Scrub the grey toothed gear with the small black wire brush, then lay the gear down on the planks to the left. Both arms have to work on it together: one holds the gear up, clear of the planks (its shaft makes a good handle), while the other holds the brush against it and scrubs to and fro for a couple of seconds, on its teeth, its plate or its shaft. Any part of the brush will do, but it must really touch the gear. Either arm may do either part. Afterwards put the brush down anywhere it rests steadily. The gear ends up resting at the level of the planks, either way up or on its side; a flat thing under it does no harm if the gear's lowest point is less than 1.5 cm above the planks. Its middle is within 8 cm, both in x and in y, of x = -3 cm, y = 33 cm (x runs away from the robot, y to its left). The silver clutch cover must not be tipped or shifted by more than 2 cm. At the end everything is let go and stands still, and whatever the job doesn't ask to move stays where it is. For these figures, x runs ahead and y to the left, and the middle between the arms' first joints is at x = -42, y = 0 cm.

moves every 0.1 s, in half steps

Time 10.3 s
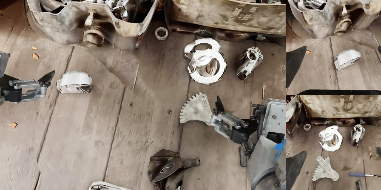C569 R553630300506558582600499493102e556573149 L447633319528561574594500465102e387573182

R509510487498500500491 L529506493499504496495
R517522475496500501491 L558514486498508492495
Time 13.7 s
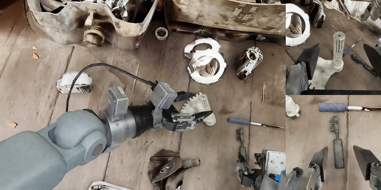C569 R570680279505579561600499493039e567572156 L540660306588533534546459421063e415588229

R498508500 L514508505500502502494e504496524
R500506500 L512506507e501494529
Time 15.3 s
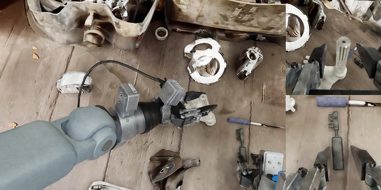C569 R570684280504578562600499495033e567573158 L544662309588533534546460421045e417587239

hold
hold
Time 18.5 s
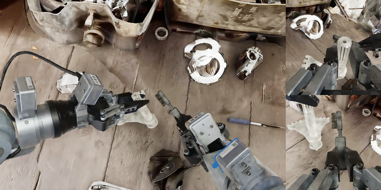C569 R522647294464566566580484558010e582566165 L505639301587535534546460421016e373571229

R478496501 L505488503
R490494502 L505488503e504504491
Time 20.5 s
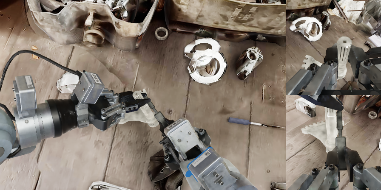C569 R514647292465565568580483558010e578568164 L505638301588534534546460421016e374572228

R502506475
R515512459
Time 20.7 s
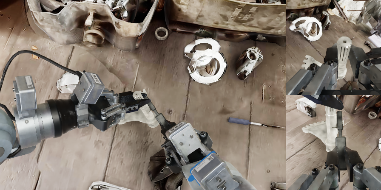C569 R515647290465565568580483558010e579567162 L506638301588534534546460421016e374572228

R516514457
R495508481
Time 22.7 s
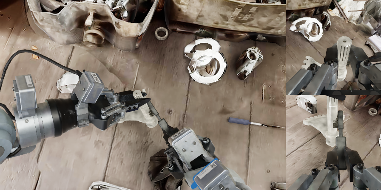C569 R515648289466565567580483557011e579567162 L505638302588534534546460421016e374572228

R462496523
R481500498
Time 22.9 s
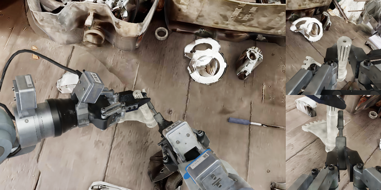C569 R513647292466565568580483557011e578568163 L505637302588534534546460421016e374572228

R500506475
R511510462
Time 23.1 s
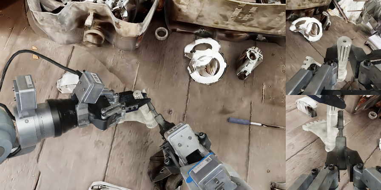C569 R514647290465565568580483557011e579567162 L506638301588534534546460420016e374572228

R509512461
R505510468
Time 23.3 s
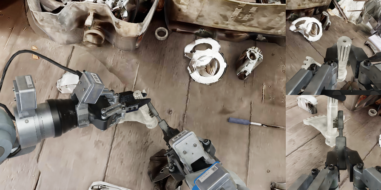C569 R516648287465565568580483558011e580565161 L506638301588534534546460420016e374572228

R499508478
R489506490
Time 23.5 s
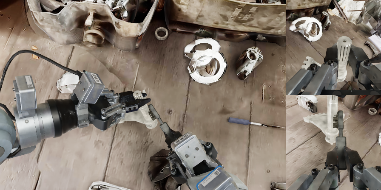C569 R517648286465565568580483557011e581565160 L506638301588534534546460421016e374572228

R485504497
R482502502
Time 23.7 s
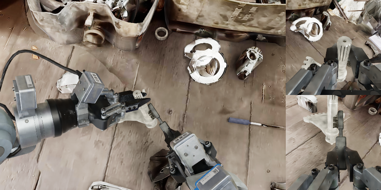C569 R516648287466565568580483557011e580565160 L505638302588534534546460421016e374572228

R481500505
R479500505
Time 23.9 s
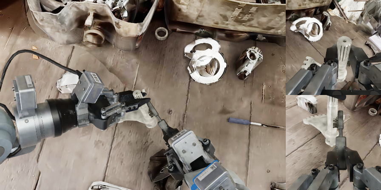C569 R515648288466565568580483557011e580566161 L505638302588534534546460421016e374572228

R480500501
R483502496
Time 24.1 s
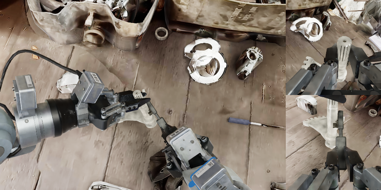C569 R515647289466565568580483557011e579567162 L505638302588534534546460421016e374572228

R486502493
R486502491
R486504491
R500500500500500500490
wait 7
R513502501 L474500504
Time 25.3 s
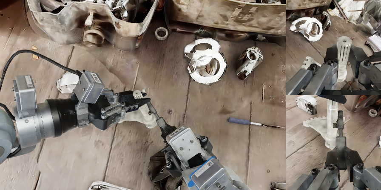C569 R515647289465565568580483558011e579567162 L505637301588533534545460420016e373571228

R527504502 L449500510
R512512524 L413506521500494502490
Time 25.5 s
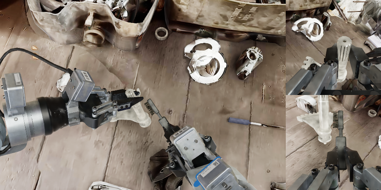C569 R516648290465565567580483558011e580567163 L500636303588532534545460421016e370569227

R482518545496502499490 L393508526500490502490
R452514559492500502490 L382510524499486504490
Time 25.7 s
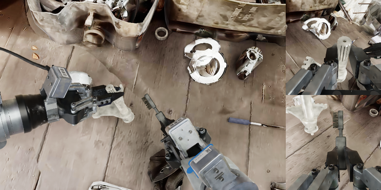C569 R513650294465567566580485558011e577571167 L489637305587533537548460422016e365565226

R445514563490500500490 L379508527501482504490
R444520565488500501490 L379506525500478502490
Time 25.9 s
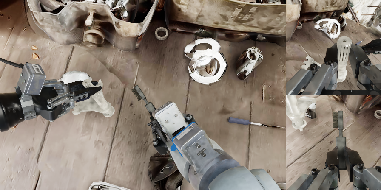C569 R507651300465569563580487559011e573576174 L477637308584533543554460426016e361560223

R441524562486500501490 L380508523499476502490e465462459
R452542555486500501490 L378508523499474502490e469464458
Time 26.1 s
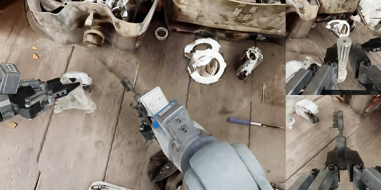C569 R501654306464572559580491559011e568580182 L466637310580533550560460431016e357557220

R456556550486500501490 L379504525500474502490
R475576533484500500490 L376506524501474504490
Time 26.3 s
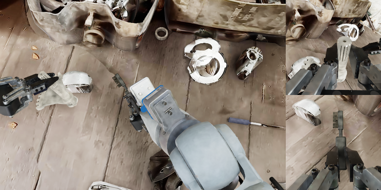C569 R496660310463575555580495560011e563583188 L455636313575532558566460436016e354553216

R485580522485500499490 L376510524499474504490
R498580509489500498490 L376520524499476502490
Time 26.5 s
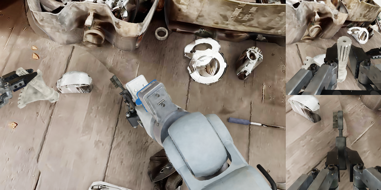C569 R495667312463577552580498560010e560584193 L443637315570532564571460443016e352550214

R502574501492500500490 L376526524500478502490
R506566499494502499490 L394556519499482504490
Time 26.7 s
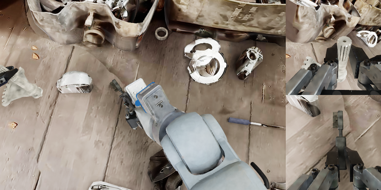C569 R495674312463578550580499561010e558585196 L432640318565532569575460448016e352550213

R506556501 L411578515499484504490e528542481
R504544499e498500519 L443586510499490502490e542558486
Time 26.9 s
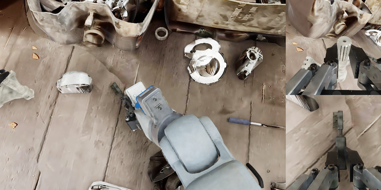C569 R494679312462578550580500560010e557585197 L426647318562532571577460451016e355554211

R508538500e505498519 L463586507
R508528500 L476570510
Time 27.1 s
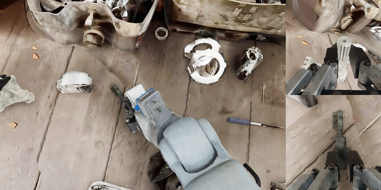C569 R495682312463578550580500560010e558585199 L424655319562532572578460452016e359559211

R508520500 L483560504
R502510501 L488542503
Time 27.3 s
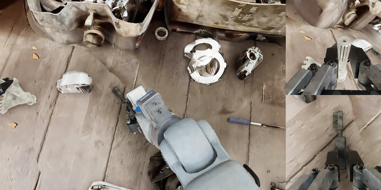C569 R495683311463579550580500560010e557585199 L424660319561533572578460452016e362563212

R503504503 L490530500
R505502503 L490514502
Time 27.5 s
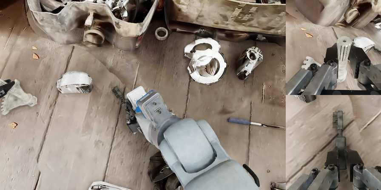C569 R495683311463579550580500560010e557585200 L424661320561533572578460452016e364564213

R503502503 L490508500
R503502503 L491506498
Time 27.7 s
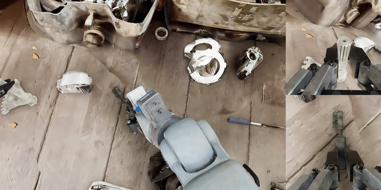C569 R495684312463579550580500560010e557585200 L423661320561532572578460452016e364564213

L491506498
L491506498
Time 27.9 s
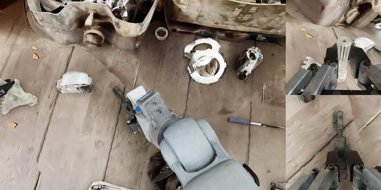C569 R495684312463579550580500560010e557585200 L423661320561532572578460452016e364564213

L491506498
L491506498
L491506498
L493506498
L494506499
L494506499
L496504499
R500500500500500500526 L496504499500500502540
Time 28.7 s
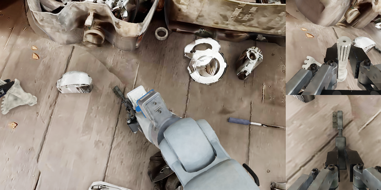C569 R495684312463579550580499560012e557585200 L423662320561533572578461452019e364564213

R500500500500500500526 L496504499500500502540
R500500500500500500522 L501500498500500500535
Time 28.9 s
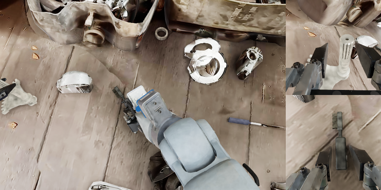C569 R495684312463579550580499560032e557585200 L422662320560533572579461452047e364564213

R500500500500500500507 L506498499500500500515
L504498499
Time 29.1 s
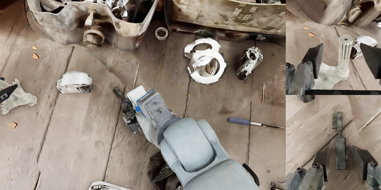C569 R495684312463579550580499560035e557585200 L422662320560533573579461452056e364564213

hold
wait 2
R500484500 L493494489
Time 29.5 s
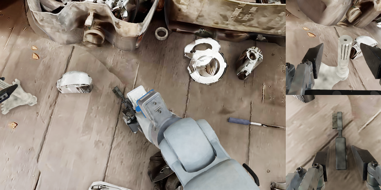C569 R495683312463579550580499560036e557585200 L422662319560533572579461452056e363564212

R500468500 L482488478
R500450500 L469478466
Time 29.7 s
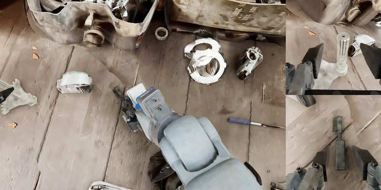C569 R495680312464579550580499560036e558585199 L420660316560534572579461452056e361561211

R501440498 L463472459
R500438500 L465472457
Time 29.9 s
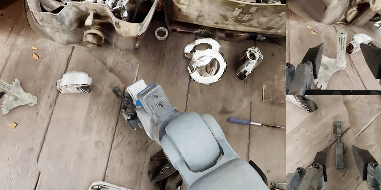C569 R495674312464579549580499560036e560584197 L416658312560534572579461452056e358558209

R498442500 L470476460
R498452499 L476480469e490480467
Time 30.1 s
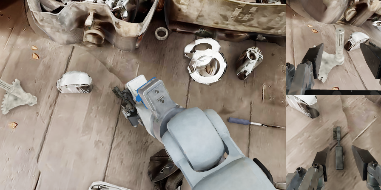C569 R495669312464579550580499560036e562584197 L413656308561534572579461452056e356554206

R498462499e523490501 L479484474e494486468
R500480498e517492504 L487490489
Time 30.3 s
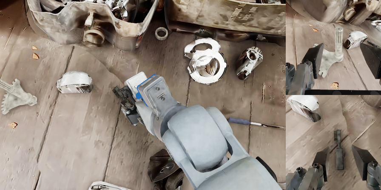C569 R495665312463579550580500559036e564583197 L412654306561534572579461452056e355553204

R500492500 L495496497
L499496504
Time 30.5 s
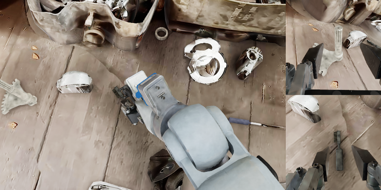C569 R495665312463578550580500560036e564583197 L411654306561534572579461452056e355553203

L499496502
L499496502
L497498503
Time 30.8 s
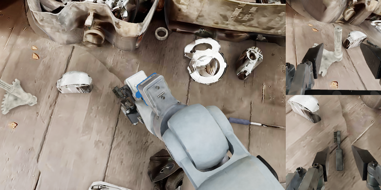C569 R495665312463579550580499560036e564583197 L411654306561534572579461452056e355553203

L499498502
L499500502
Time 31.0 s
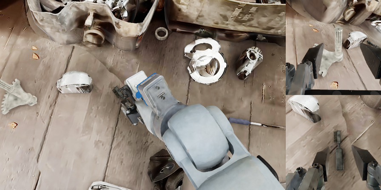C569 R495665312463579550580499560036e564583197 L411654306560533572579461452056e355553203

hold
hold
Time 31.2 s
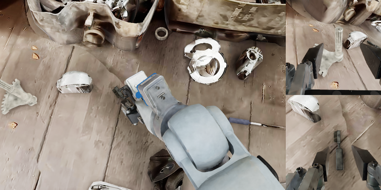C569 R495665312463579550580499560036e564583197 L411654306560533572579461452056e355553203

hold
hold
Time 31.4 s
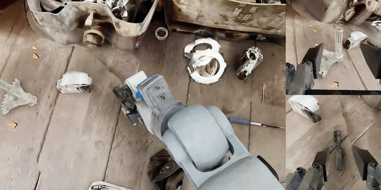C569 R495665312463579550580499560036e564583197 L411654306560533572579461452056e355553203

hold
hold
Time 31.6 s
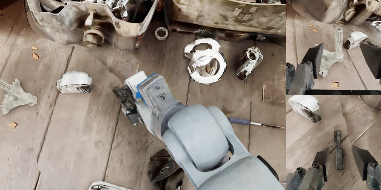C569 R495665312463579550580499560036e564583197 L411654306560533572579461452056e355553203

hold
hold
